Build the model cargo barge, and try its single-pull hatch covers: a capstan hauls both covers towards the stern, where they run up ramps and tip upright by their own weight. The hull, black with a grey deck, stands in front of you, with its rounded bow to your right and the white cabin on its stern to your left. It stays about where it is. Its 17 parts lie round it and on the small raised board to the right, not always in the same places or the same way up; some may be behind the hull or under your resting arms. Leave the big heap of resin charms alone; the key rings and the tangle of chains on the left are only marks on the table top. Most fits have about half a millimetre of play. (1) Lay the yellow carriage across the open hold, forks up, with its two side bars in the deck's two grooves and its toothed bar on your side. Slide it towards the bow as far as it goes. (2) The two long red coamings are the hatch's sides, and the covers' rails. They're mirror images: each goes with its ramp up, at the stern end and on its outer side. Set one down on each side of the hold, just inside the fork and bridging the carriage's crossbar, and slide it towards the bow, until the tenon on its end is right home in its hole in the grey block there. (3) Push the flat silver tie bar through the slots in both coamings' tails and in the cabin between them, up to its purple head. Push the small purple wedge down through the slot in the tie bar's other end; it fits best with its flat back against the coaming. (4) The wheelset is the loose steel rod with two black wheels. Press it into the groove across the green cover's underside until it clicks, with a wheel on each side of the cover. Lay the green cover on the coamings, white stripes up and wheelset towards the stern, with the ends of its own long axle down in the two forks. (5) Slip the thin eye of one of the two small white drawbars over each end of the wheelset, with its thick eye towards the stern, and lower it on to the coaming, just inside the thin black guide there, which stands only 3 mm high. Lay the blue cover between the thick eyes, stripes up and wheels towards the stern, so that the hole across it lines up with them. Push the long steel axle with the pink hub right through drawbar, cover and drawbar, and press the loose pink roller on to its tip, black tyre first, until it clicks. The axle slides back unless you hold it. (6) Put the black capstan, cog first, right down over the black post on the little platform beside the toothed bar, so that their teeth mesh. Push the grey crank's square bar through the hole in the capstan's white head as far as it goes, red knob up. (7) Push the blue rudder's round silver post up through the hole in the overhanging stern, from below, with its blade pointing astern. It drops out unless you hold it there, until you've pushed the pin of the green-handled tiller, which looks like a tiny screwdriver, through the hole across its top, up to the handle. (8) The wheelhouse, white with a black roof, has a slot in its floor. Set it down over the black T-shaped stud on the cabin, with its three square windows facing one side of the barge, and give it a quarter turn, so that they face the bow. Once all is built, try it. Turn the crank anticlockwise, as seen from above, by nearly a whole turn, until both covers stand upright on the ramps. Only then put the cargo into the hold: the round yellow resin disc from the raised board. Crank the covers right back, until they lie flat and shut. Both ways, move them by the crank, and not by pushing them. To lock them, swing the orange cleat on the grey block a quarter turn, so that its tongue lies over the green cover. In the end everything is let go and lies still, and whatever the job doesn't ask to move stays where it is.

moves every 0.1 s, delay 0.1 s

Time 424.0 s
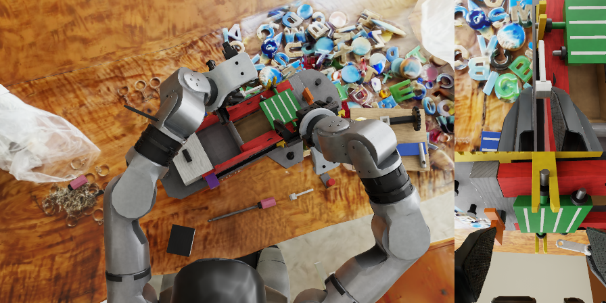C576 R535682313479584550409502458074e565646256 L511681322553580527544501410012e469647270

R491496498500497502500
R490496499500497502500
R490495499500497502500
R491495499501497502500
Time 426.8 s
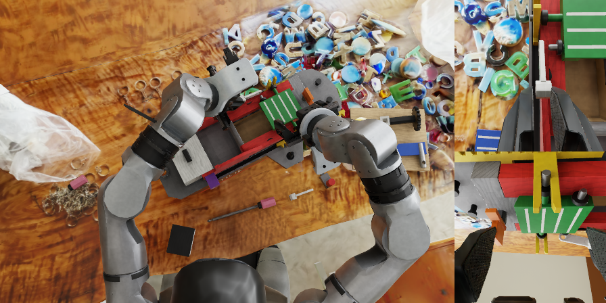C576 R535682313480585549409503458074e565646256 L511683320552581527545501411012e467647270

R490495498501497503500 L502502499
R491495498501497503500 L502502499
R490495499501497503500 L501502499
R489496499500497503500 L501502499
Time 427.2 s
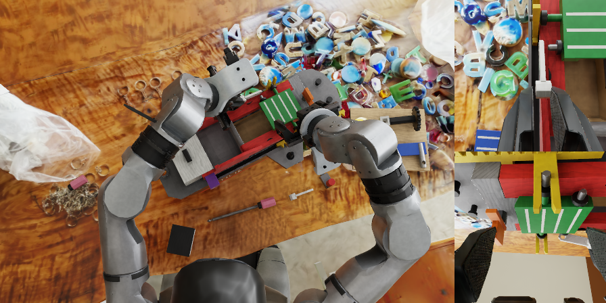C576 R535682313480584550409503458074e565646256 L511683320552581527545501410012e467647270

R490496499500497502500
R490496499500497502500
R491496498500497502500
R490495498501497502500
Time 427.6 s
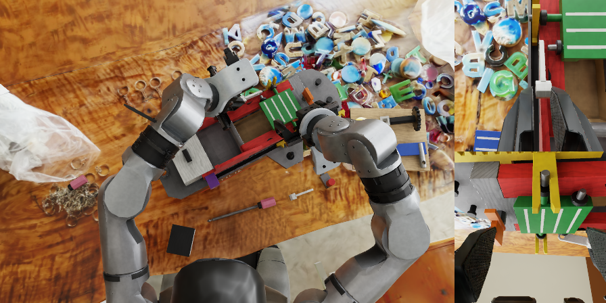C576 R535682313480585549409502458074e565646256 L511683320552581527545501410012e467648270

R490495499501497503500
R490495499501497503500
R490495499500497503500
R491496499500497502500
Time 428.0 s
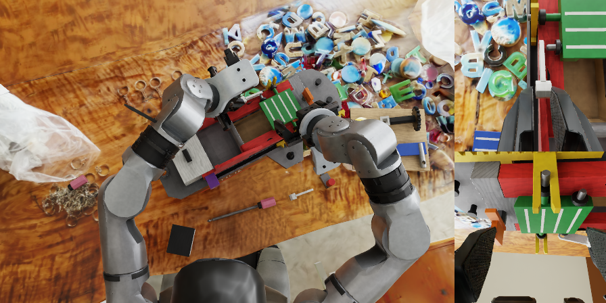C576 R535682313480584549409503458074e565646256 L511683320552581527544501410012e467648270

R491496498500497502500
R490495498501497502500 L500501501
R490495498501497502500 L501501499
R490495499501497503500 L501500498
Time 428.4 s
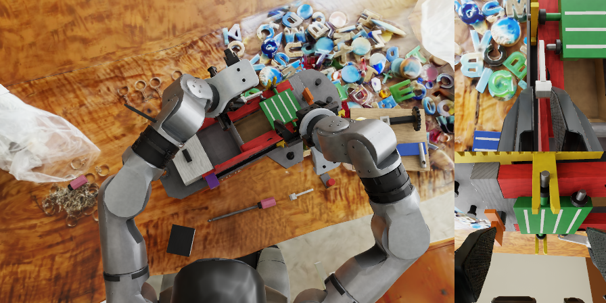C576 R535682313480585549409503458074e565646256 L511683320552581527545501410012e467648270

R490495499500497503500 L502500496
R490495499500497503500 L502500496
R491496499500497502500 L503500496
R490495498501497502500 L503500496
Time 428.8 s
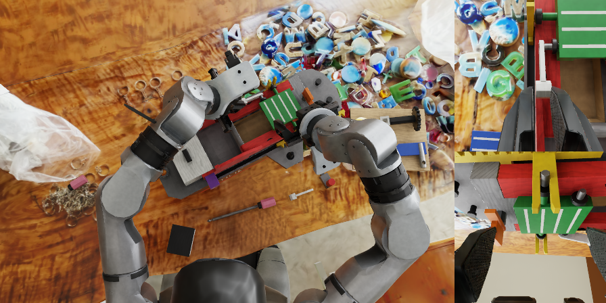C576 R535682313479585549409502458074e565646256 L512683319552581527544501410012e466648270

R490495499501497502500 L502500496
R490495498501497503500 L502500496
R490495499500497503500 L502500497
R490495499500497503500 L502500498
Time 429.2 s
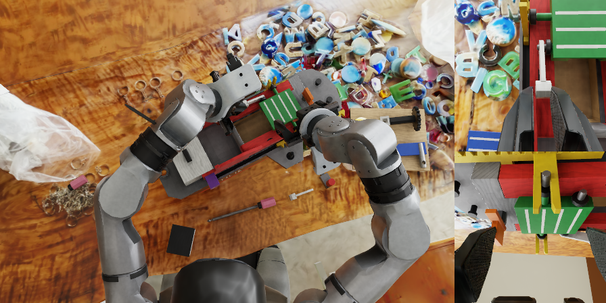C576 R535682313480585550409503458074e565646256 L512683318552581527544501410012e466648270

R490496499500497502500
R490495498501497502500
R490495498501497502500
R490495498501496502500
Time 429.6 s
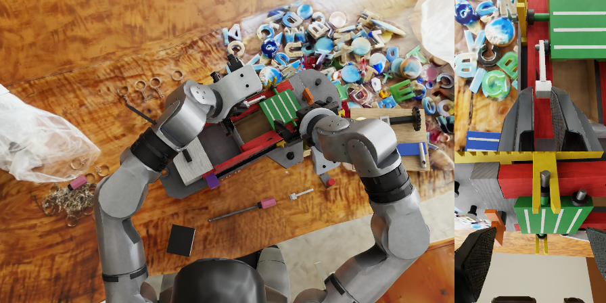C576 R535682313480585549409503458074e565646256 L512683318552581527544501410012e465648270

R490495499500497503500
R490495499501497503500
R491495499501497502500
R490495499501497502500
